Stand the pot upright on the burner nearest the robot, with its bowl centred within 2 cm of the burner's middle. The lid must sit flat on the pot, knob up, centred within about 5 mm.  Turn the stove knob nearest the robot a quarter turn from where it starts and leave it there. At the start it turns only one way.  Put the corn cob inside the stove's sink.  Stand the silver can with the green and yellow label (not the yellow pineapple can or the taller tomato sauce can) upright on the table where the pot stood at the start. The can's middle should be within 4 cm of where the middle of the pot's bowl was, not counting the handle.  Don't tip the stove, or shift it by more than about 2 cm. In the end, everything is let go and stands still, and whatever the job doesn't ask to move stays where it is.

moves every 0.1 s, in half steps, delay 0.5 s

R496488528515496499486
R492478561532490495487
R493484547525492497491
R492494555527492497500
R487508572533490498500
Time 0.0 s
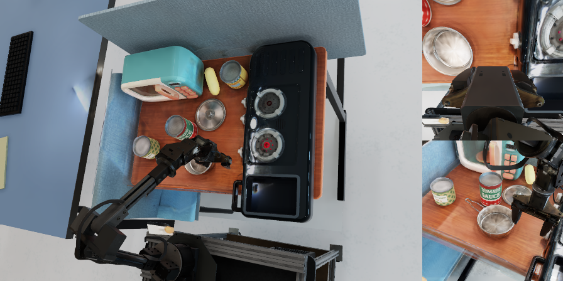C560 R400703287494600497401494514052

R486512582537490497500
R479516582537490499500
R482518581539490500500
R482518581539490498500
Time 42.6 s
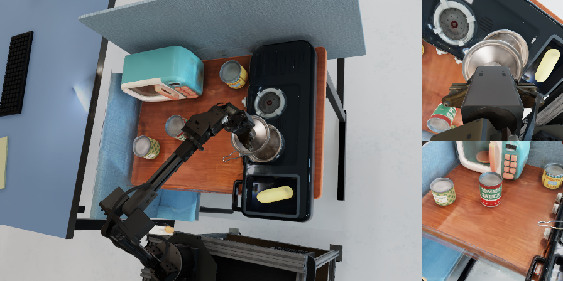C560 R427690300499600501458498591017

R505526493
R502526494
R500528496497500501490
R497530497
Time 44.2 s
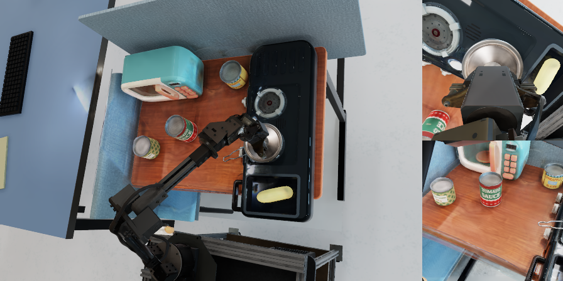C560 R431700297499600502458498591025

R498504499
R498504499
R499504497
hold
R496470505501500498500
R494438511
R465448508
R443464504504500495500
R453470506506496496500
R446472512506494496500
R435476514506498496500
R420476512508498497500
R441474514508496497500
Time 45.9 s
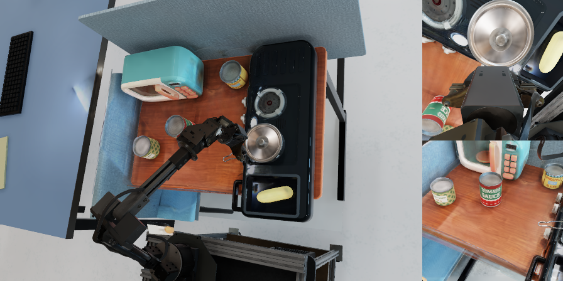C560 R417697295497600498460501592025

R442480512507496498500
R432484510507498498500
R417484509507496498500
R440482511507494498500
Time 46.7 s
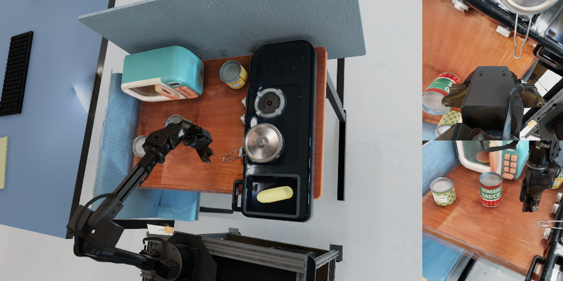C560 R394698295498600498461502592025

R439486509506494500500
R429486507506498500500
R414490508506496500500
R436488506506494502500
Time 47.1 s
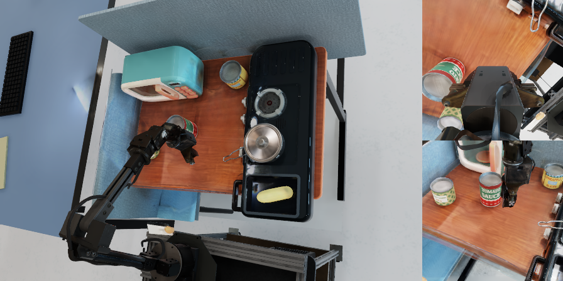C560 R383699296499600498461502592025

R438488511507494503500
R430492514506498500500
R414496512506496502500
R434494511506492502500
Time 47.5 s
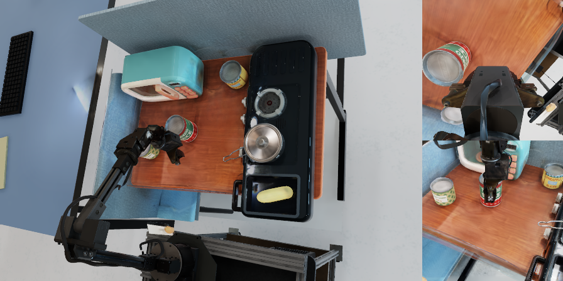C560 R372700296499600498461502592025

R434496511506492502500
R428496509506498500500
R426498508506496500500
R433496507506494502500
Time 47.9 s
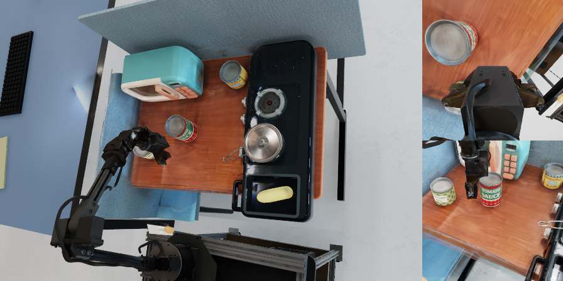C560 R361700296500600499461501592025

R448496508506494502500
R457496507504496501500
R464496505
R469494508
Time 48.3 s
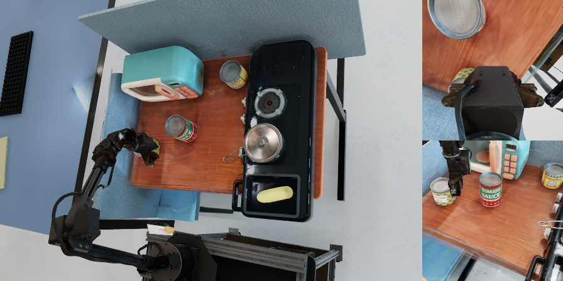C560 R350702297500600499460501592025

R474492507506498502500
R476492508506498502500
R476490508506498502500
R475490510506498502500
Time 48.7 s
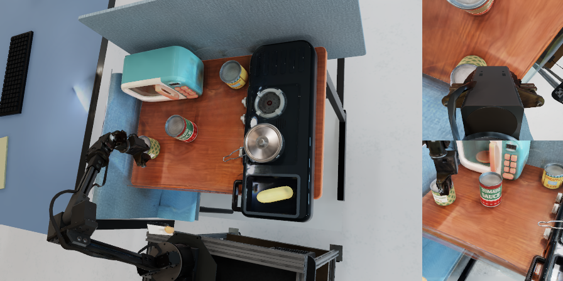C560 R342705297500600499459501591025

R477490510506498502500
R482488508506498502500
R486486508506500502500
R490484509506500502500
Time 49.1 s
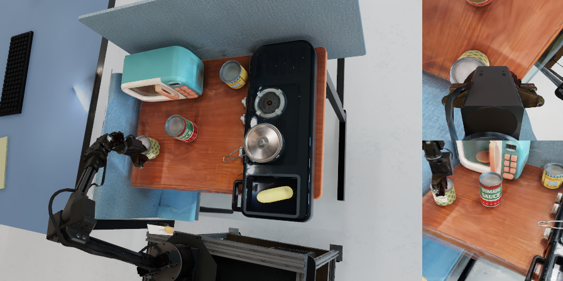C560 R339706297500600498459502591025

R490482509506498502500
R490484509506498502500
R490484509506500502500
R493488506
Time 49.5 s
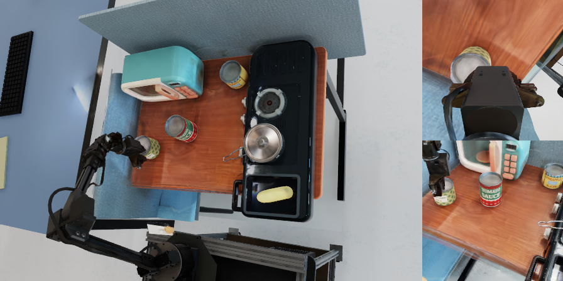C560 R337707297500600498458502591025

R497492503
R497494501
hold
R501496503
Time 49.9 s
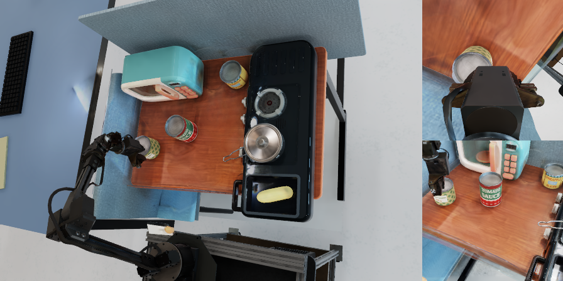C560 R336707297500600499459501591025

R499496502
hold
hold
hold
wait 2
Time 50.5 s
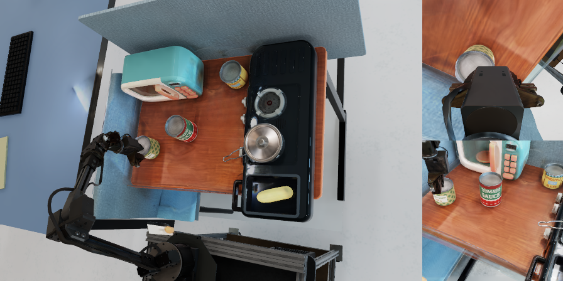C560 R336706298500600500458500591025

R501510496
R502516494497498501500
R502518494
R501522492
R504522491
R504524491494498498500
R502526490494498500500
R501522492
R502514494498498499475
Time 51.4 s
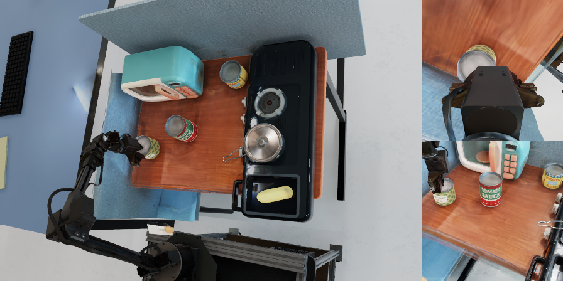C560 R335706298499600502459498591025

R502512494496498499475
R500510494496498500486
R500508494497500501493
R502510494498498499493
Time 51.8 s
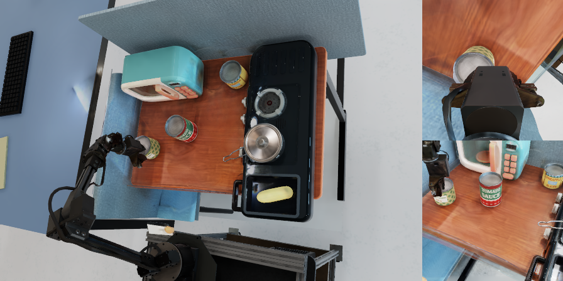C560 R336709298499600501459499591025

R501508496498500499493
R500508496
R501506496
R501506496
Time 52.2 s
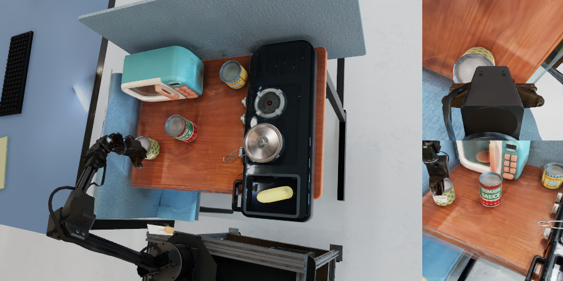C560 R336709298499600501458499591009

R501504498
R501504498
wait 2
R502468505502502501493
R506432513504504501493
R505442510
R501460515507504503493
R499474513507502503493
R502478511506502502493
R502478511506504502493
R500478511506502502493
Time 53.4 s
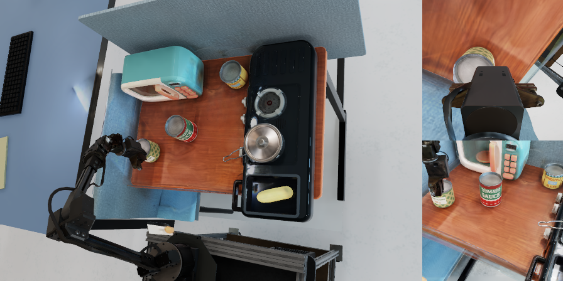C560 R336707296501600497458503591009

R501482509
R502490505
R501496503
hold
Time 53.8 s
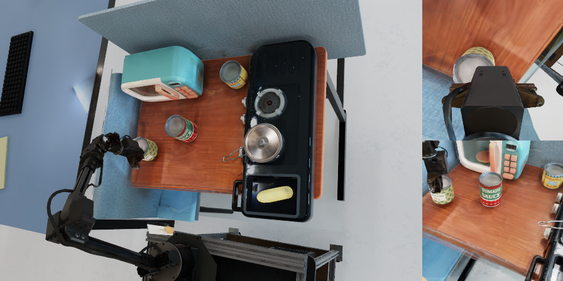C560 R336705296500600499458501591009

hold
hold
R523494483
R547490462499498497493
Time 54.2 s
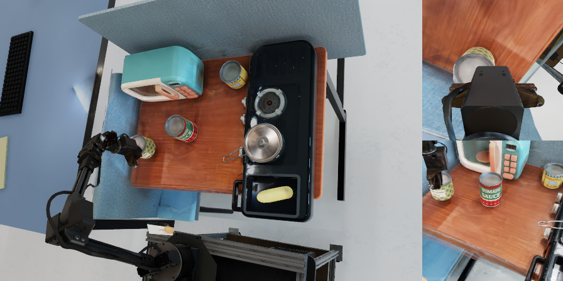C560 R336703297499600501458499591009

R545488466
R550492474
R563494475
R575494473501502503493
R576496480
R579500483
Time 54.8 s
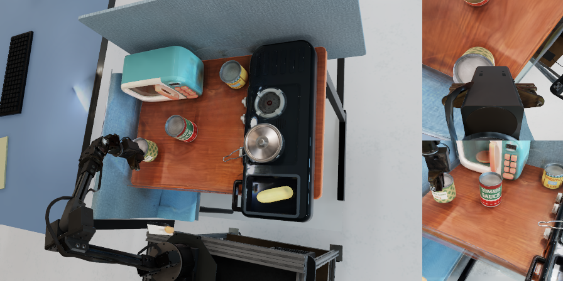C560 R341701294500600500458500591009

R581502484
R552502492
R552510494500506500493
R561518491
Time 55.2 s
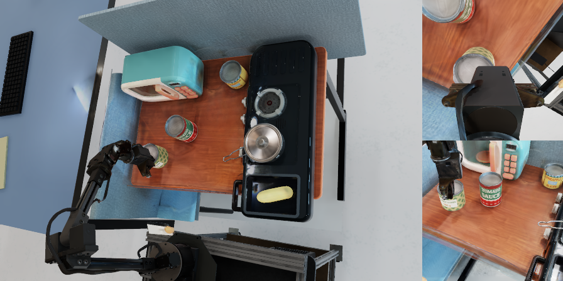C560 R352700289500600500456500590009

R573522487497504501493
R555518491496506500493
R544520504500506500493
R538526512
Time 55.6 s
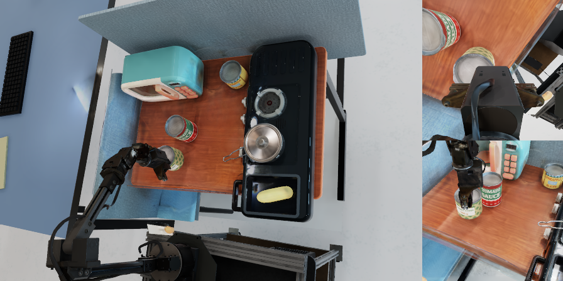C560 R365699286500600500457500590009

R536526514500502500493
R532522512
R522514510
R507518503
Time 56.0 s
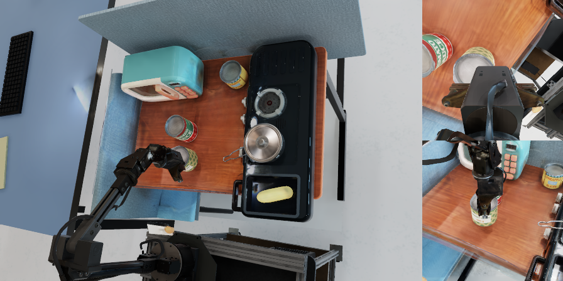C560 R375701285500600501457499590009

R499520497
R496522494
R494522493497498501493
R493524491495498502493
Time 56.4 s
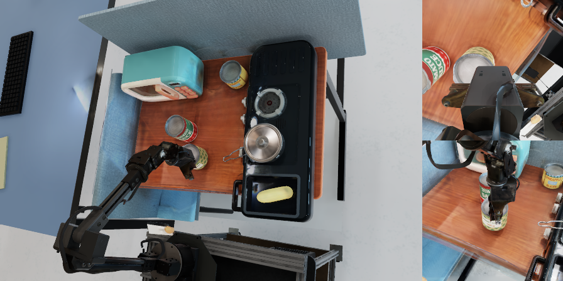C560 R381704287500600500457500590009

R493524491
R493520491
R494514493497498501514
R493510497497498501513
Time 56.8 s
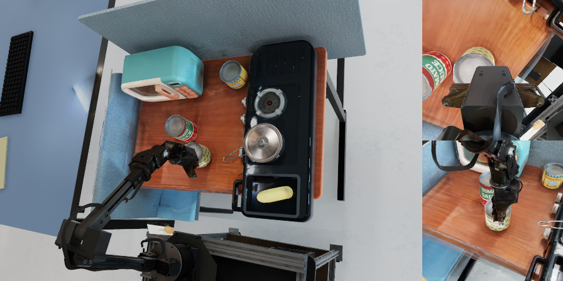C560 R382706288500600502458498591009

R495510496497498501510
R494510498
R494508498
R497506497
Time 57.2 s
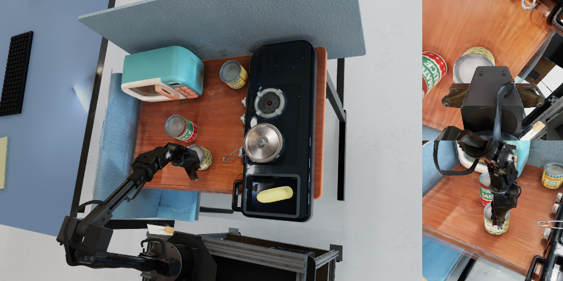C560 R382708287500600501458499591009

R497504497
R498504499
hold
hold
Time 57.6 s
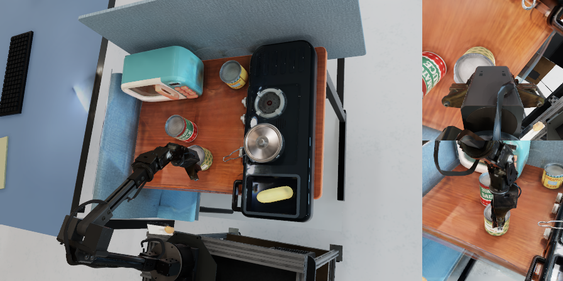C560 R382709287500600500458500591018

R503472503503500499500
R510442508503504499500
R497424501
R487412499508500497500
R483416494508498497500
R485420494507498498500
R492448499
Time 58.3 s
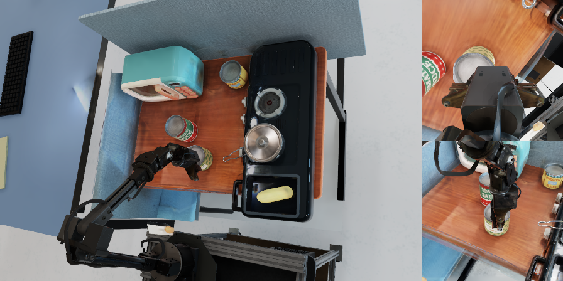C560 R382708286499600498458501591018

R499472504505502498500
R501488503
R501488503
R502488501
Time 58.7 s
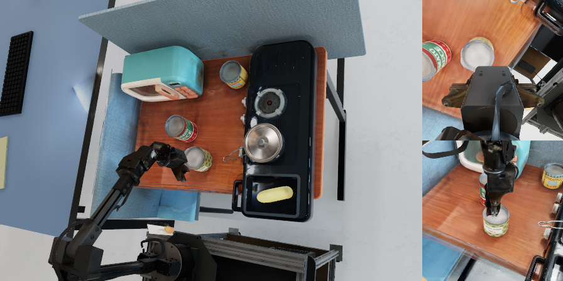C560 R379695284499600498457501590018

R501488503
R501492503
R502496501
hold
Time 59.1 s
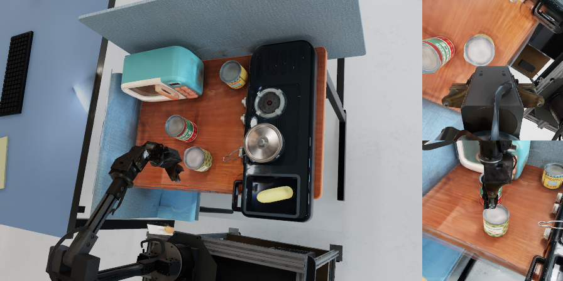C560 R378691284499600500457500590018

hold
hold
hold
hold
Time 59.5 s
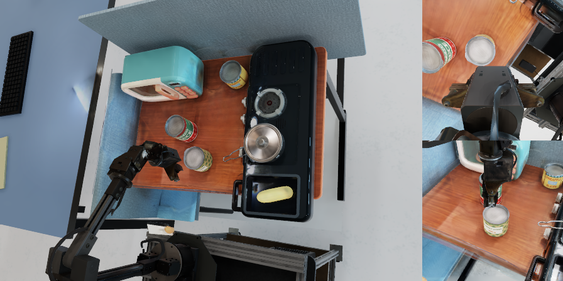C560 R378690284499600500458499591018

hold
hold
hold
hold
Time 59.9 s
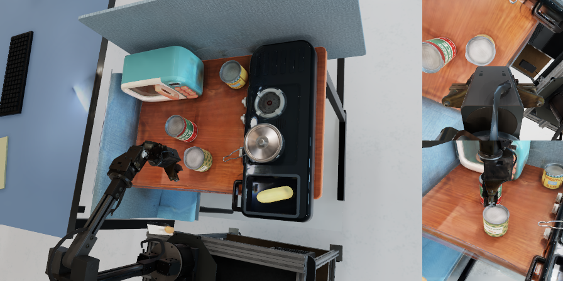C560 R378690285499600501458499591018

hold
hold
hold
hold
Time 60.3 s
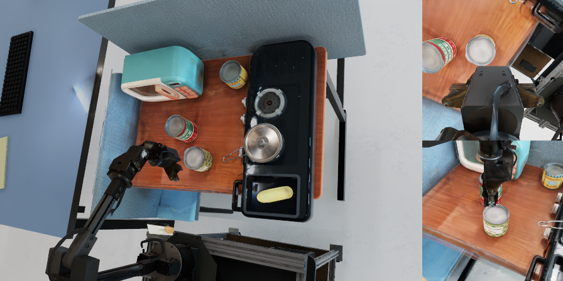C560 R378690285499600501458499591018

hold
hold
hold
hold
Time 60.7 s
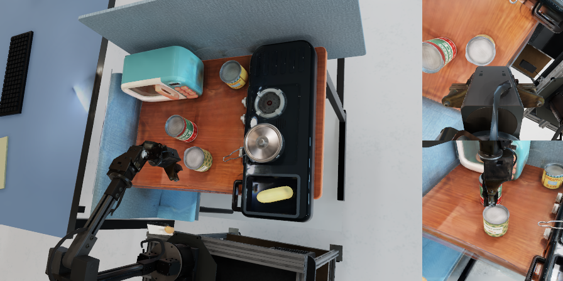C560 R378690285499600501458499591018

done
